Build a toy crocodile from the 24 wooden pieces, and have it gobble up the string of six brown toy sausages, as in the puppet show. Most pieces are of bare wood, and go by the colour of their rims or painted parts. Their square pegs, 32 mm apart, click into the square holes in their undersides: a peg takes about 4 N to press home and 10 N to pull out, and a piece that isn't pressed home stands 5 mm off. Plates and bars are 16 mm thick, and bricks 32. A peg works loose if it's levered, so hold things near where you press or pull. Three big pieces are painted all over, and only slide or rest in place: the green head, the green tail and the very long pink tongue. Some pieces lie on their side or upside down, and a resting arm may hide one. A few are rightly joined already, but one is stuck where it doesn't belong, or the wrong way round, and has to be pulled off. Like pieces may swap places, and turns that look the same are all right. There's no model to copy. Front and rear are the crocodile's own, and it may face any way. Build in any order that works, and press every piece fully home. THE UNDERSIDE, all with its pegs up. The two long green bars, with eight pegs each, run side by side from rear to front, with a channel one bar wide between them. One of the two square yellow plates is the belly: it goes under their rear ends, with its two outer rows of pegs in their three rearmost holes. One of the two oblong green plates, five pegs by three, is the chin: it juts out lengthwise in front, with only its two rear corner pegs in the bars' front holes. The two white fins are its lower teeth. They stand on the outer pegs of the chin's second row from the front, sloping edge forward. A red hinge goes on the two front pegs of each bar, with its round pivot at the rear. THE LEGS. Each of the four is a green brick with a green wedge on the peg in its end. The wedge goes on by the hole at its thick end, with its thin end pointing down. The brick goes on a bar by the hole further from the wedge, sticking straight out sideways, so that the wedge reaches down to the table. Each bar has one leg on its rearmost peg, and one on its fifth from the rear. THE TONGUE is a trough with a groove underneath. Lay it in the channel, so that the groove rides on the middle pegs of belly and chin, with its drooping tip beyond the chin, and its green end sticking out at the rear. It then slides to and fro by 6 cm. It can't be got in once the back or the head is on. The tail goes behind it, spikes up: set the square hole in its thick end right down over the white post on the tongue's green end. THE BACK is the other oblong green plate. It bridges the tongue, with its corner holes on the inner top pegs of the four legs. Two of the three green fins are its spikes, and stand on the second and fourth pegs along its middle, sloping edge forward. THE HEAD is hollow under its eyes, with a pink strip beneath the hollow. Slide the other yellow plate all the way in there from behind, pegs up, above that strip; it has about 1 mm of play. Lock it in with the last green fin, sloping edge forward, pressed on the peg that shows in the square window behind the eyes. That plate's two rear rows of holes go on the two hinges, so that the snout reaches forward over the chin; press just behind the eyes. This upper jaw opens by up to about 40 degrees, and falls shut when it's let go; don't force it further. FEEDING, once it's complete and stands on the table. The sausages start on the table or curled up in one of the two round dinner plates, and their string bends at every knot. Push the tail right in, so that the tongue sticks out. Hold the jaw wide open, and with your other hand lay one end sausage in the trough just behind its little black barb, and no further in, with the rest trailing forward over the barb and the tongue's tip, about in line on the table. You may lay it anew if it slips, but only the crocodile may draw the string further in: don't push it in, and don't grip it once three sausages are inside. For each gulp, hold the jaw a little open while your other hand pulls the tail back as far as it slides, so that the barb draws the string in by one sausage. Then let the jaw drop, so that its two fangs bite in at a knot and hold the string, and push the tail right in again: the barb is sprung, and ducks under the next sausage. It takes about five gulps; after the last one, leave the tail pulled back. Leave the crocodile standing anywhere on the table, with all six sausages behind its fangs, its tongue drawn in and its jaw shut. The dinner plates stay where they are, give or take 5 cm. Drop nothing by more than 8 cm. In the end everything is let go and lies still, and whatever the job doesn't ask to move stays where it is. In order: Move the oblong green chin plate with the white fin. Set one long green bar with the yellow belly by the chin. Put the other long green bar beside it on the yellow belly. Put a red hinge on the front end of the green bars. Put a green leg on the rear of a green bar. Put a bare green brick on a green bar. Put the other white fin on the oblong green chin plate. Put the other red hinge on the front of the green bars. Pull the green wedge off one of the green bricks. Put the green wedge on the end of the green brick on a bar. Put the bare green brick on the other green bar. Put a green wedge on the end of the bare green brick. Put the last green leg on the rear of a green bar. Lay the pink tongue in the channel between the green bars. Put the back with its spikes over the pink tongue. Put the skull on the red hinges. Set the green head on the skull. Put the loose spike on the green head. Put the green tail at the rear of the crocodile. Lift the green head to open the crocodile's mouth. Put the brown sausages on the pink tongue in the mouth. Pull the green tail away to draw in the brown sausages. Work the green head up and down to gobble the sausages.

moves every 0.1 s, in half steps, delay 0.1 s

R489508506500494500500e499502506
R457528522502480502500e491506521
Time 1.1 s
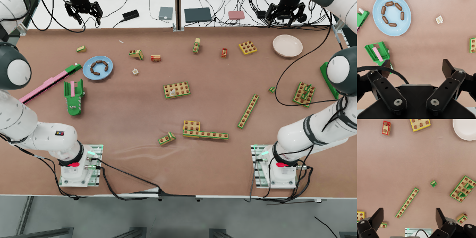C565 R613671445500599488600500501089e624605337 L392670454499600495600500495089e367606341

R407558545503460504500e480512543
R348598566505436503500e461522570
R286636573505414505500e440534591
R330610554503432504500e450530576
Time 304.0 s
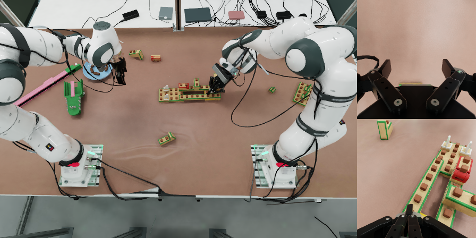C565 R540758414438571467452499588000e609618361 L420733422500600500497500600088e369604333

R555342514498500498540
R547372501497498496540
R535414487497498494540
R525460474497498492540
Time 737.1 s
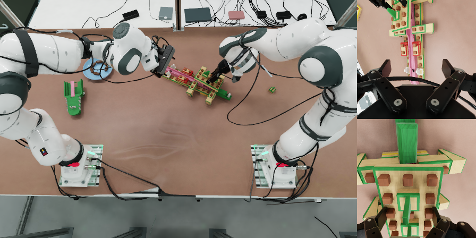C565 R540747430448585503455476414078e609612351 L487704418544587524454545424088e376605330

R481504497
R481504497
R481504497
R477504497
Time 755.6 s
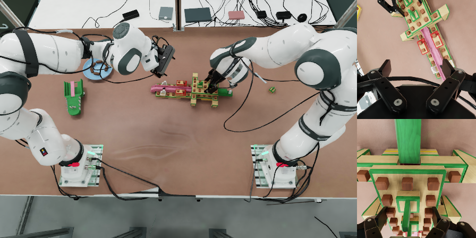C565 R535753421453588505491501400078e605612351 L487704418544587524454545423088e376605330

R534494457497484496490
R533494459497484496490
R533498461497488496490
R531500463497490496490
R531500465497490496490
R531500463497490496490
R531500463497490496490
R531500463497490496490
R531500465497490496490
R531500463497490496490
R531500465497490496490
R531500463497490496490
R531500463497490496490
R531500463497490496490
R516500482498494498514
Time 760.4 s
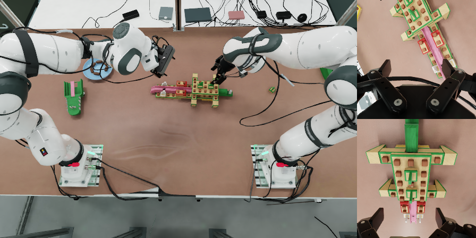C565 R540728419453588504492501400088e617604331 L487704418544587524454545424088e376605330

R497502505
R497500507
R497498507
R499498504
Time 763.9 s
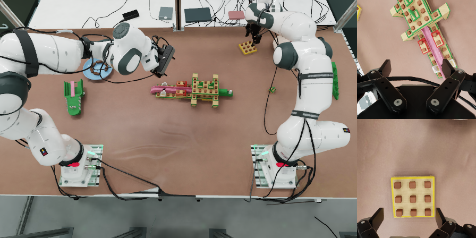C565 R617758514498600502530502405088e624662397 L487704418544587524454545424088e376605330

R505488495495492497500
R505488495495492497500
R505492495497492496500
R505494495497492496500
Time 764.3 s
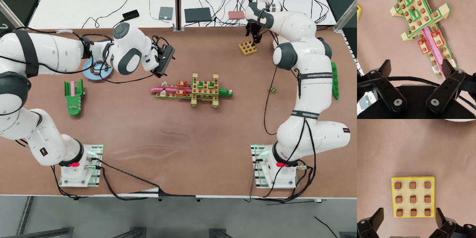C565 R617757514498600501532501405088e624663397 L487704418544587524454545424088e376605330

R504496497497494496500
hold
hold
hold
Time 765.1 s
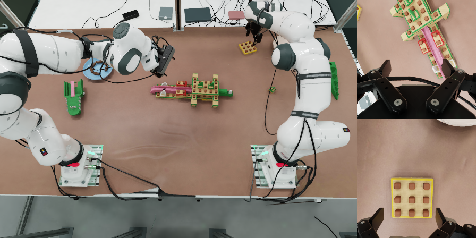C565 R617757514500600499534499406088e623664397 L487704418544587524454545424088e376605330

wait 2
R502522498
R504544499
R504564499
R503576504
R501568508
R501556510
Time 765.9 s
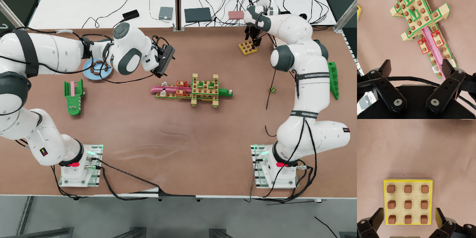C565 R618767512500600497534497406088e623668398 L487704418544587524454545424088e376605330

R502530512
R500512514
R502502512
R502500512
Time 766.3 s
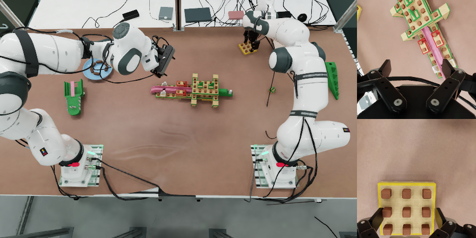C565 R618771512500600498535498406089e623670399 L487704418544587524454545424088e376605330

R501500510
R501502508
R501502508504500501460
R501502504504500499460
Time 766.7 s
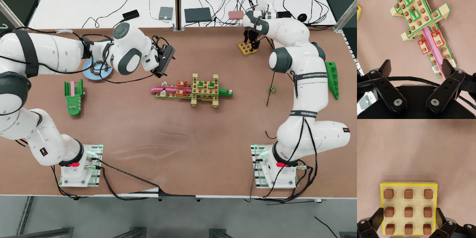C565 R618770513500600499535499406087e623671399 L487704418544587524454545424088e376605330

R500502502502500500460
R502502498500502500460
R502502498500502500460
R502502498500502500460
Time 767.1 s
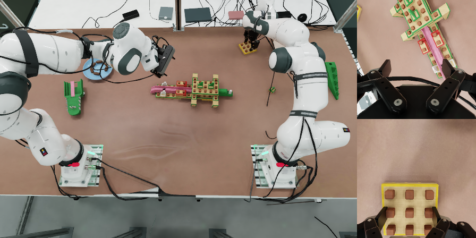C565 R618770514500600500535500406078e623671399 L487704418544587524454545424088e376605330

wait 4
R502494498
R502484498
R502456498
R499428496
R499394492
R498370488
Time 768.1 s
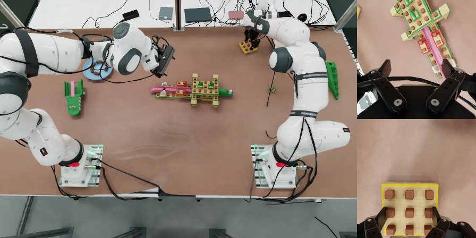C565 R618766516500600502534502406078e623668398 L487704418544587524454545424088e376605330

R497394480494500501490
R497430476492500501490
R496466474492500501490
R496488474492500501490
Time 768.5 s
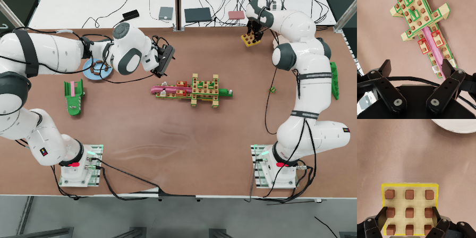C565 R618753516500600503534503406078e624663397 L487704418544587524454545424088e376605330

R497494476492500501490
R495488480494500501490
R496484484
R496482488
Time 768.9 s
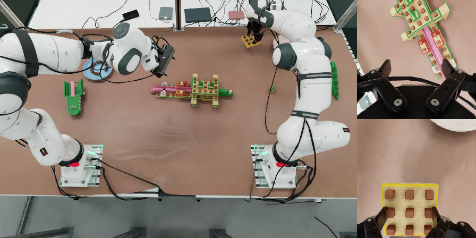C565 R618754514500600501534501406078e624662397 L487704418544587524454545424088e376605330

R495486493
R495494495
R496500499
R496506501
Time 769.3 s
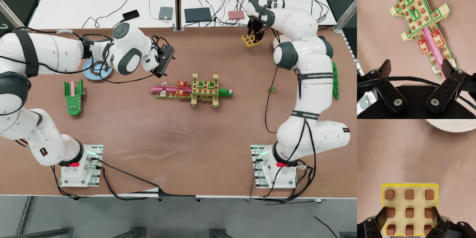C565 R618752513500600500535500406078e624661396 L487704418544587524454545424088e376605330

R498506502
R499504504
R501502504
R501502504
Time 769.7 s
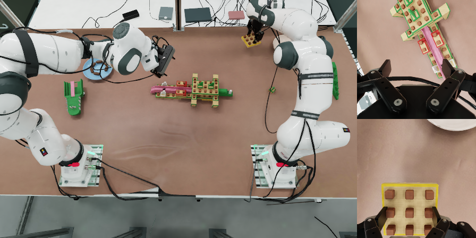C565 R618752513500600499535499406078e623660396 L487704418544587524454545424088e376605330

R501502504
R501502504
R501502504
R499502504
R499502504
R499502504
R499502504
R499502504
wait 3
L478498499e484496490
L419492495e447490465
L348488483e399484430
L289488465e357486391
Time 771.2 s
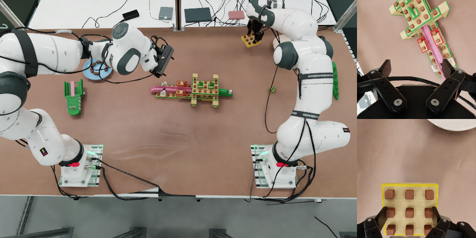C565 R618753513500600500535500406078e624661396 L481705419543587524454544423088e372604327

L272490442e340496369
L312494430e359504377
L382494436e400508407
L445494453499504494500
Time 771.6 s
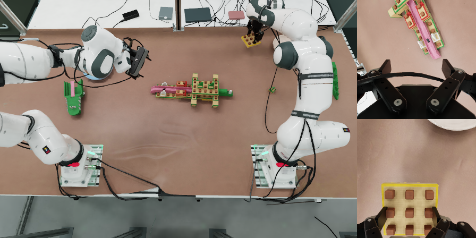C565 R618753513500600500534500406078e624661396 L452704414542587526454545423088e357603316

L484496472
L498498488
L503498493
L505498495
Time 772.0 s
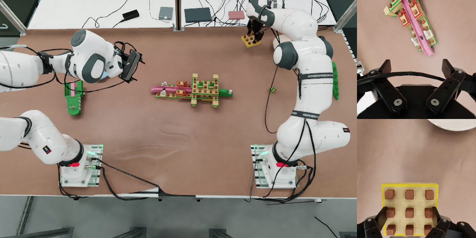C565 R618752514500600500534500406078e624661396 L449704411543587525454545423088e352604311

L503498495
L503498495
L503498495
L504498497
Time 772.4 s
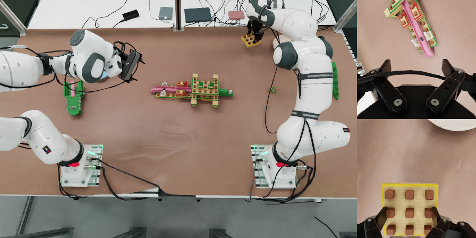C565 R618753514500600500534500406078e624661396 L450704411544586525454545424088e352604311

hold
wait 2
R485498496e494498499
R443496486498504500490e479490497
R383494470494508503490e454480490
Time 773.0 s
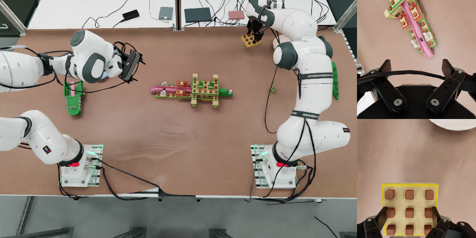C565 R616752514499600500534500406078e622661396 L450704411544586524454545424088e352604311

R313490448492512503490e425466482
R251486414488516502490e399450470
R307484420490512499490e419450471
R290478390486516500490e411434456
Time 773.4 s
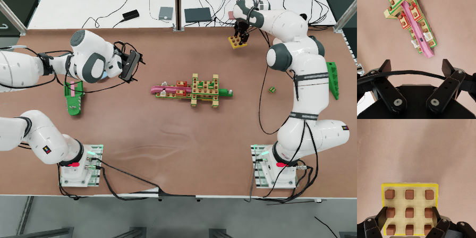C565 R584753508496600498527499404078e612660394 L450704411544586524454545424088e352604311

R280470358484520500490e409420442
R249468313480526499490e399408426
R320470346483520496490e422420434
R317470320483520492490e420416422
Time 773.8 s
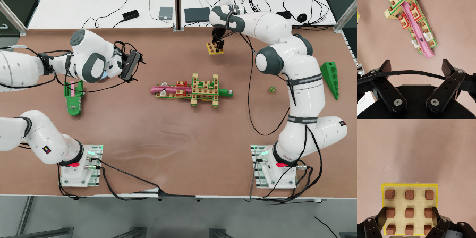C565 R545750488494599491518492402078e598654388 L450704411544586524454545424088e352604311

R326470297483524492490e425414412
R317470263480528491490e427410399
R379474315485520492490e450424418
R395472313486520490490e455424413
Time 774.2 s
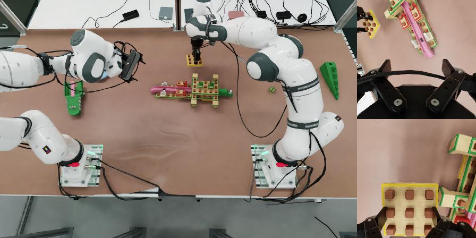C565 R513748459495598483507483402078e585647378 L450704411544586524454545424088e352604311

R418474320487522492490e466428416
R428476318486524490490e474432417
R444478334488520490490e479436424
R470480377493514493490e489446439
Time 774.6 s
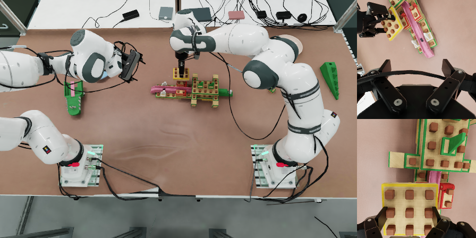C565 R496746434498597477497477403078e578641369 L450704411544586524454545424088e352604311

R500484431495510497490e502456459
R522488473498508498490
R531490494498506500490
R530492498
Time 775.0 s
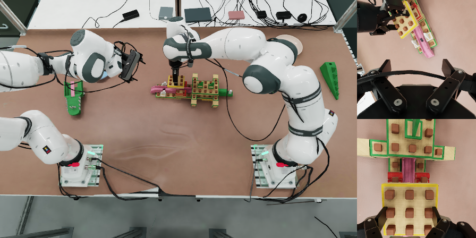C565 R493745426500597476494476403078e576638364 L450704411544586524454545424088e352604311

R523492493
R519490489
R519492489
R517496490
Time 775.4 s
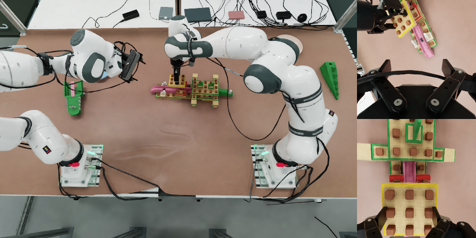C565 R495743426498597475492475403078e577637364 L450704411544586524454545424088e352604311

R511502490
R505508493
R499508496
R496508501
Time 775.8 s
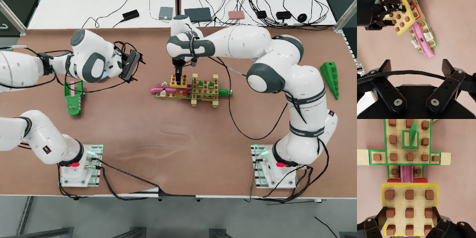C565 R497743425498597475492475404078e578635363 L450704411544586524454545424088e352604311

R496504503
R497502505
R497500505
R497500505
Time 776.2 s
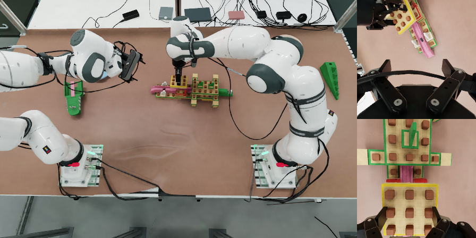C565 R497743425498597475493475403078e578635362 L450704411544586524454545424088e352604311

R497500505
R497500505
R495500505
R495502505
R496502503
R498504502
R498504500
R498504500
hold
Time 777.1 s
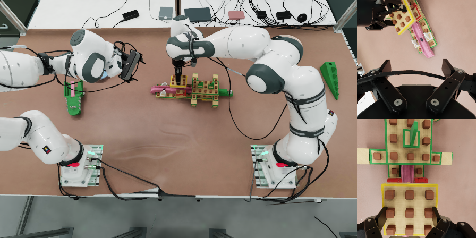C565 R496743425498597476493476403078e578635362 L450704411544586524454545424088e352604311

hold
hold
hold
hold
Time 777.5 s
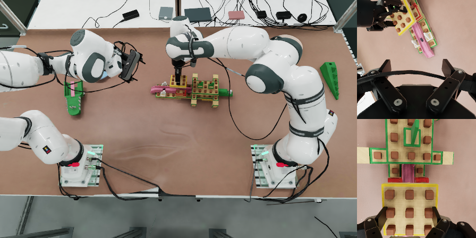C565 R496744425498597476493476403078e578636363 L450704411544586524454545424088e352604311

hold
R502506498
R503512495
R503518495
R501522496
R502524498
R500524500
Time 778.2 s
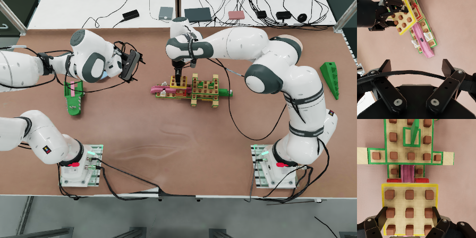C565 R496746425499597475492475404078e577636363 L450704411544586524454545424088e352604311

R498520500
R496514503
R496508503
R496504503
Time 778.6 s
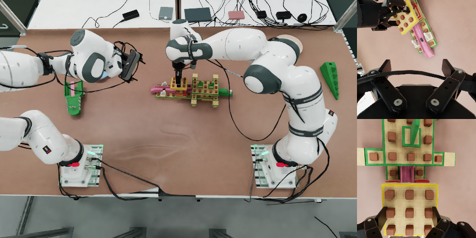C565 R497748424500597474492474404078e577637363 L450704411544586524454545424088e352604311

R496502503
R496502503
R498504502
hold
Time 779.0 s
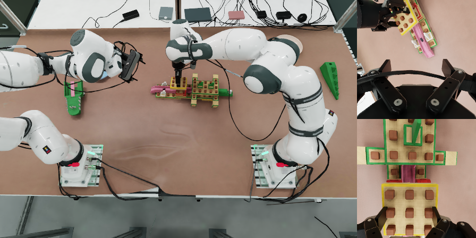C565 R496748425499597475492475403078e577637363 L450704411544586524454545424088e352604311

R501504496
R501502496
R501500496
hold
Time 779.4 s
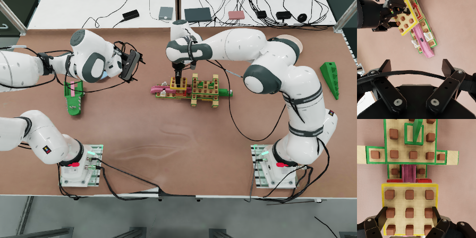C565 R496749425499597475493475403078e577637363 L450704411544586524454545424088e352604311

R502496498
R502496500
R502496500
R502496500
R502496500
R502496500
R502496500
R502496500
R502496500
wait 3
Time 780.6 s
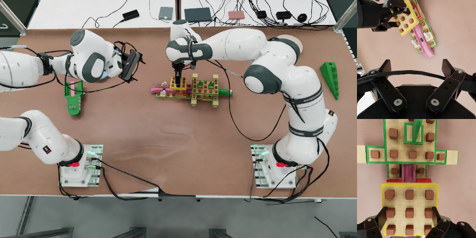C565 R496749425498597475492475403078e577637363 L450704411544586524454545424088e352604311

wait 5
R500500498
R500502498
hold
R500504500
R500506500
R500508500
R500512500
R500514502
R498512502
R498512502
R498512502
R498512502
R498512500
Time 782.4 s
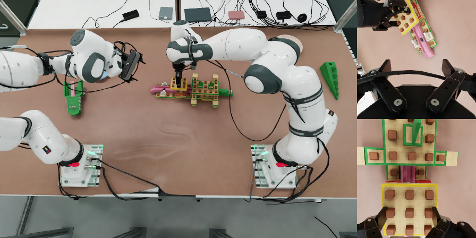C565 R496749425498597475492475403078e577637363 L450704411544586524454545424088e352604311

R500510500
R500510498
R502510500
R502506502
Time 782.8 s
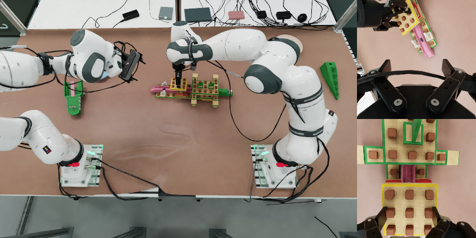C565 R496750424498597475493475403078e577637363 L450704411544586524454545424088e352604311

R503504504
R503504504
R502504500504500497490
R501506496508500497490
R501508494512500498490
R501508490516500498490
R500510488520500497490
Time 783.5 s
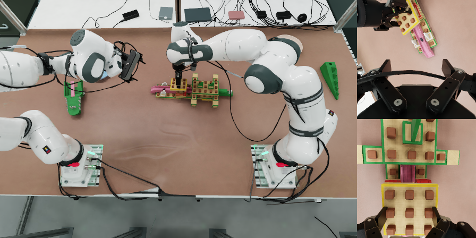C565 R496750424497597477493477403078e577636362 L450704411544586524454545424088e352604311

R500512486521500495490
R500512486523500493490
R502514486525500492490
R502516488527500492490
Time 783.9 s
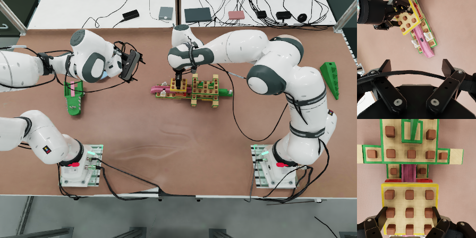C565 R496751424497599484493484402078e578633359 L450704411544586524454545424088e352604311

R502518488531500492490
R503518493527500492490
R504518497525500492490
R506514497517500494490
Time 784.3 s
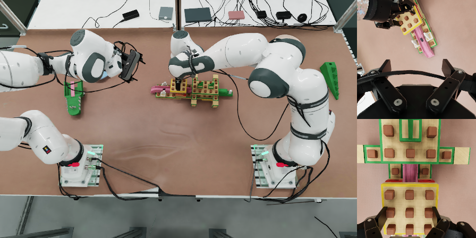C565 R496753423498600495493495400078e577631356 L450704411544586524454545424088e352604311

R506510497513500494490
R506508497509500495490
R506508499509500493490
R506508499509500493490
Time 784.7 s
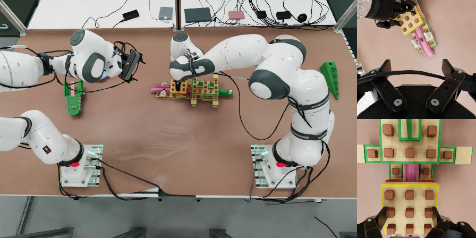C565 R496753423498600497493497400078e577630355 L450704411544586524454545424088e352604311

R506510499509500493490
R506510499509500493490
R506510499507500493490
R506510499507500493490
R506510499507500493490
R508516497507500493490
R509522495505500493490
R511530494503500492490
R513536492501500492490
R515546490497502494490
R517554490495502495490
R518558487492502497490
R520562487492500497490
R522566485497500496490
R524570484505500495490
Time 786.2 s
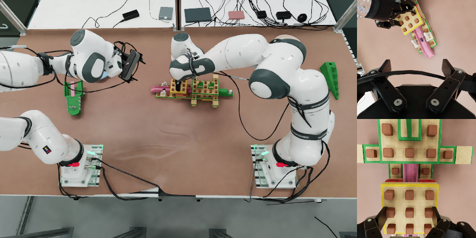C565 R496754423496600496492496400078e577630355 L450704411544586524454545424088e352604311

R524574482514500496490
R526576482507500495490
R526576482499500492490
R500500500500500500490
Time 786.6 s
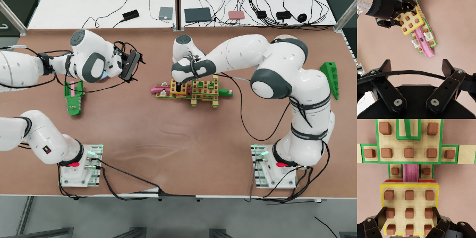C565 R496755423494600499492499400078e578629355 L450704411544586524454545424088e352604311

hold
R500498500
R502498498
R502496498
R502496498
R502496498500500500514
R502496498500500500511
R502496498500500500512
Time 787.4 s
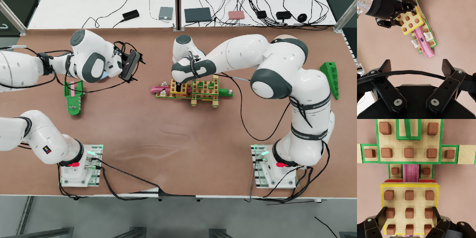C565 R496755423494600499492499400082e578629355 L450704411544586524454545424088e352604311

R502494498500500500507
R496490501
R494488501
R494488501
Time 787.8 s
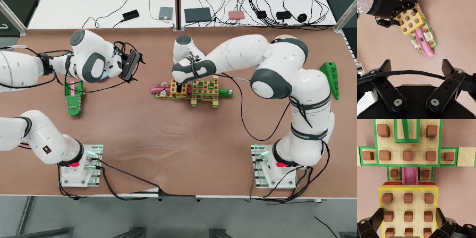C565 R497755423495600499492498400088e578629355 L450704411544586524454545424088e352604311

R494490501
R496492501
R496494501
hold
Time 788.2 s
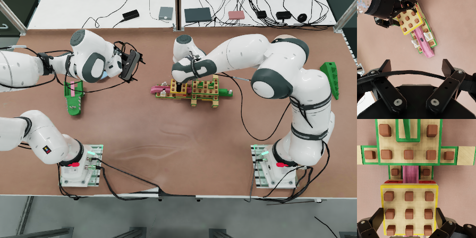C565 R496754423494600499492499400088e578629354 L450704411544586524454545424088e352604311

R500490498
R500480498
R502462498
R504448497
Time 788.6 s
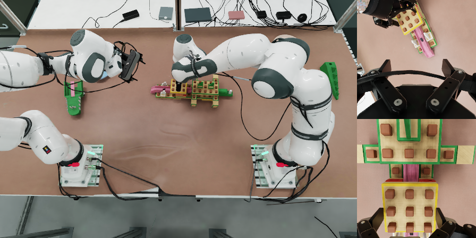C565 R495752424493600500492499400088e579627354 L450704411544586524454545424088e352604311

R508420497
R510398497
R512382498
R514372500
